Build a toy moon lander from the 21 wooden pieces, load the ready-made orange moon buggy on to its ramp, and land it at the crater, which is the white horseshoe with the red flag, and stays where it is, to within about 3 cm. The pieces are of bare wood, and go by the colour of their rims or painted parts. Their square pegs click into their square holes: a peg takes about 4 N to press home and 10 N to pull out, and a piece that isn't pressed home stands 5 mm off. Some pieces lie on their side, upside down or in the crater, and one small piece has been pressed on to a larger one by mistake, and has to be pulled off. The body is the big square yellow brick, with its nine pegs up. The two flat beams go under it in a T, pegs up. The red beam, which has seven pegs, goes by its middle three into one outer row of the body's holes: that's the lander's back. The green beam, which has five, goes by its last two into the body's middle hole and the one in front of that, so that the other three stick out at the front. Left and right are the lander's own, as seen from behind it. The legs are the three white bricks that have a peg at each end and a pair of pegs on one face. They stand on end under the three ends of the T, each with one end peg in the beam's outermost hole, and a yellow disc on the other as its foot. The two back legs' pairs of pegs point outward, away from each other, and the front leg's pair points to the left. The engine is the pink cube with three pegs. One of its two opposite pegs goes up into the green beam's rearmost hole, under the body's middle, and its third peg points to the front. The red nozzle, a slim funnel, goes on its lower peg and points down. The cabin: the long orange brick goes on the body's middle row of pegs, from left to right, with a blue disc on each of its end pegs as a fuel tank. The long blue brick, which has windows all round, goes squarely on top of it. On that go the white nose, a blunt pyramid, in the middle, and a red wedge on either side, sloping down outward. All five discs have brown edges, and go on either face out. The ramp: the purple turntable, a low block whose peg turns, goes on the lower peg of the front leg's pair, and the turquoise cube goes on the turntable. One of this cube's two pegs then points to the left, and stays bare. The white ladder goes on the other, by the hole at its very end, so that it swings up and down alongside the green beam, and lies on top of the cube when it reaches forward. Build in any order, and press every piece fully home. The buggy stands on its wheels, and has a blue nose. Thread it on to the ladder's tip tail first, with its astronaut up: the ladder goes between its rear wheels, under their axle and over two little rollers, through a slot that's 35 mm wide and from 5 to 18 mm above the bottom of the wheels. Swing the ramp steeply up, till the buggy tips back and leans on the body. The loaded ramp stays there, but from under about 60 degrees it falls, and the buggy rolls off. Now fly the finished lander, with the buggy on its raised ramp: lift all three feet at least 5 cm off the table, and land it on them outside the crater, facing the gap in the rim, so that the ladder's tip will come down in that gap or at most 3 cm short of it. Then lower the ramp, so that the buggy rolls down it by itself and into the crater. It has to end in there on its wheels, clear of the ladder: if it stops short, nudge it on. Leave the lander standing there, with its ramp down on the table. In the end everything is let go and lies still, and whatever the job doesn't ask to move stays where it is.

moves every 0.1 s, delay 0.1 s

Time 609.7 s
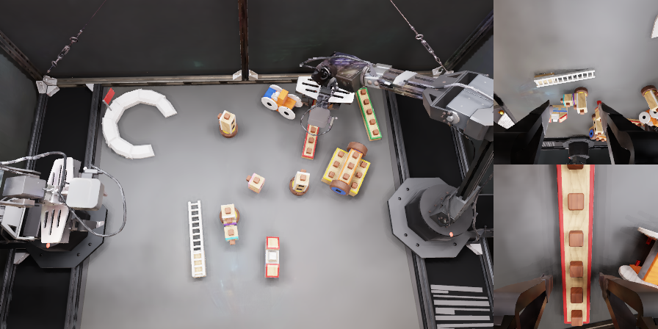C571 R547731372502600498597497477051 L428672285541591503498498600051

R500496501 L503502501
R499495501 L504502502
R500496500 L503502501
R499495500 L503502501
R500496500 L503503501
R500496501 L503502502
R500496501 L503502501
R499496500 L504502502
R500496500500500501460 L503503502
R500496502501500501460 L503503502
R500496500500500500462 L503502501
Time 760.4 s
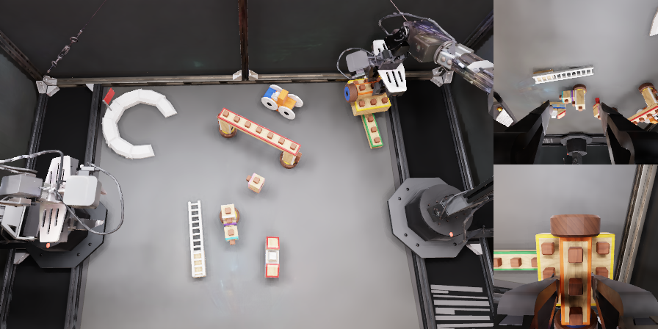C571 R582715376485599494517497402031 L428671286542591504496498600051

R497502503 L503508501501500504500
R497502503 L503507501501500504500
R497502502 L503508500501500504500
R498502503 L503508501501500504500
R497503502 L503507501501500504500
R497501503 L503508501501500504500
R497502503 L503508501501500504500
R498504501 L503508501501501504500
R499507500499500500490 L503508501501500504500
R498506499 L503507501501500504500
R499508498 L503508501501500504500
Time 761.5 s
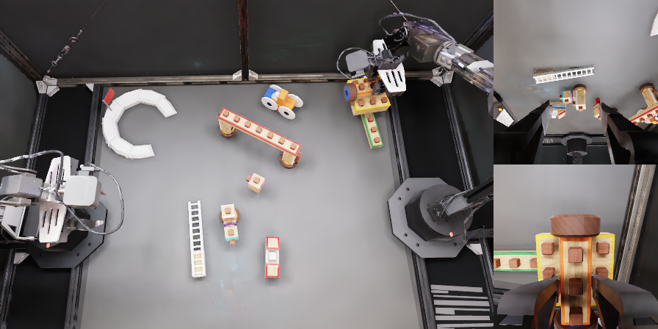C571 R582715377484599494517497402031 L428671286542591503496498600051

R498507499 L503508502501500504500
R499509499 L503508502501500504500
R500510498 L503508501502500504500
R499508499 L503508501501500504500
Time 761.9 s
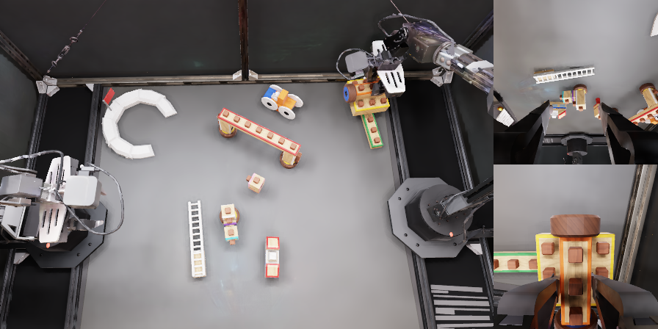C571 R582716377484599494517497402031 L428671285542591503496498600051

R498506499 L503507501501500504500
R499506498 L503508501501500504500
R498505499 L503507502501500504500
R499505498 L503507501501500504500
R499505498 L503508501501500504500
R499505499 L503508501501500504500
R499505499 L503508502501500504500
R499505499 L503508502502501504500
R500504499 L503507502502500504500
R499504499 L503508502502500504500
R499505498 L503508502501500504500
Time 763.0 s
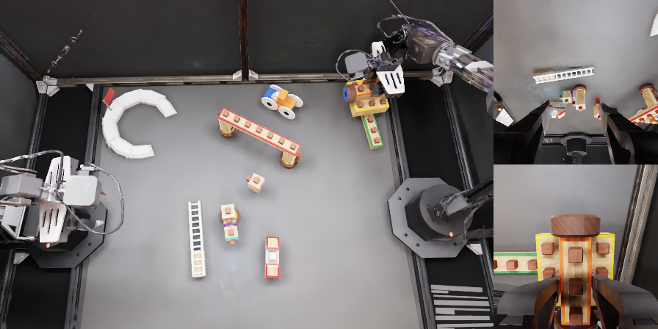C571 R582717377484599494517497402031 L428671286542591503496498600051

R499505499 L503508501501500504500
R500505498 L503508501501500504500
R499504499 L503507501501501504500
R499505499 L503507501501501504500
R499504499 L503507502501500504500
R499504498 L503508502502500504500
R499504499 L503508502502500504500
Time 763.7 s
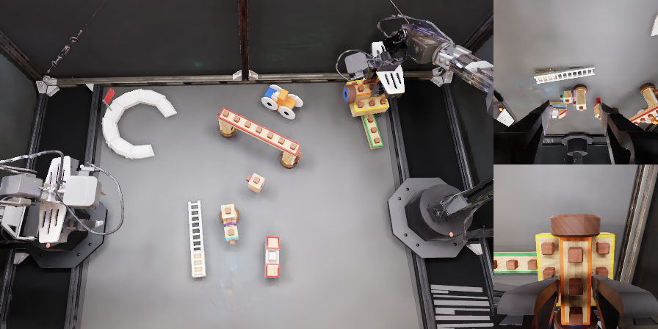C571 R582717377484599494517497402031 L428671285542591503496499600051

R499505499 L503507501501500504500
R499505499 L503508501501500504500
R498504499 L503508501501500504500
R500504500 L503508501501500504500
R499504499 L503508501501500504500
R499505499 L503508501501500504500
R499506498 L503508501501500504500
R499508498 L503507501501500504500
R499509498 L503508501501500504500
R499510498 L503507501501500504500
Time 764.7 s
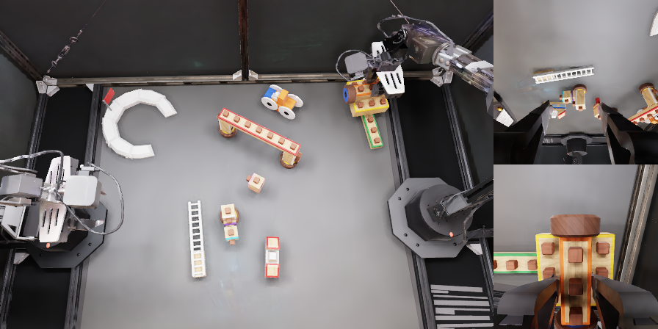C571 R582717377484599494517497402031 L428671286542591503496498600051

R501512497497499499490 L503508501501500504500
R503512497497499498490 L503507501501500504500
R504514495497499497490 L503508501501500504500
R505512496497499497490 L503508502502500504500
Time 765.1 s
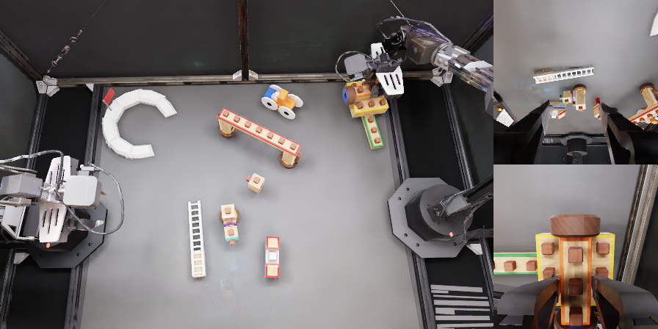C571 R582718376484599494518497402031 L428671286542591503496498600051

R505513495497499497490 L503508502501500504500
R505513495497499497490 L503508501501500504500
R505513495497499497490 L503508501501500504500
R505512496497499497490 L503507501501500504500
R502507499499500499490 L503508501501500504500
R499501503501500500490 L503508502502500504500
R500501502 L503508502502500504500
R500502502 L503508501501500504500
R499502502 L503508501501500504500
R500503501 L503508501501500504500
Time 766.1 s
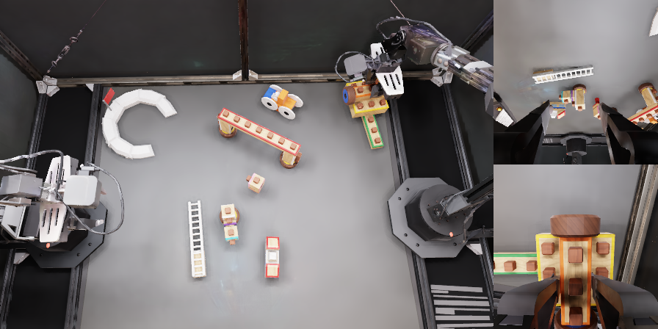C571 R582718376485599494518497402031 L428671286542591504496498600051

R500503501 L503507500501500504500
R500504500 L503508501501500504500
R501502502 L503508501501500504500
R501503501 L503508500501501504500
R500503501 L503508500501501504500
R501503501 L503507500501501504500
R500502501 L503508501501500504500
R500503500 L503508501501500504500
R500502502 L504506501501500503500
R500503500 L503508501501500504500
R500503501 L503507502502500504500
R501502502 L503508501501500504500
R500503501 L503508501501500504500
R496490503501501500490 L503507501501500504500
R492476505502502501490 L503507501501501504500
R480467505503508501490 L503508501501500504500
R470461505503514501490 L503507501501500504500
R461459503504517501490 L503508502502500504500
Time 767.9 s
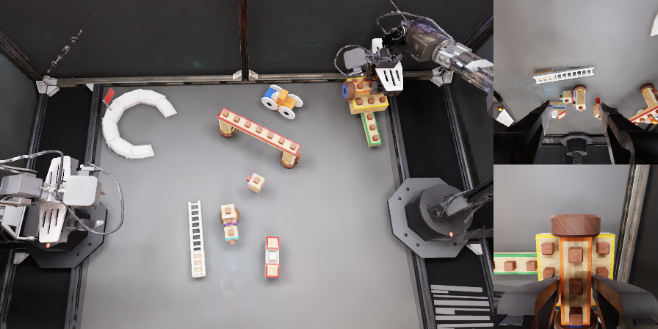C571 R581714377484599495513497401031 L428671285542591503496498600051

R459459501504517502490 L503508501501501504500
R459457499505518503490 L503507501501500504500
R460457498505519504490 L503507501501500504500
R460455494504519505490 L503508502502500504500
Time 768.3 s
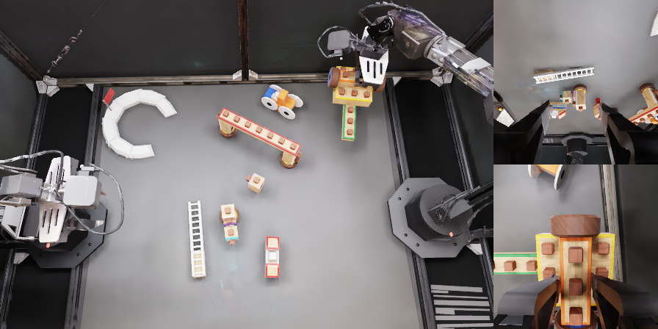C571 R567701376482598502486499401031 L428671285542591503496498600051

R460455493504519505490 L503508501501500504500
R460454490504519506490 L503508501501500504500
R461455488504518507490 L503507501501500504500
R462454486503518508490 L503507501501500504500
